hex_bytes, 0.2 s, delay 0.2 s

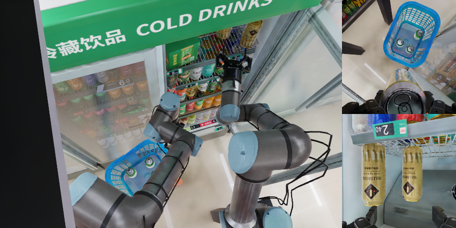R 270 977 646, 14 -1 99, -99 1 14, 87. L -4 1245 384, 0 100 -1, -85 0 52, 67. Camera 1302, 0 94 34, 100 0 0

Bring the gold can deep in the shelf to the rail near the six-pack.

8007FE89E8008008000388008008008008008007CC
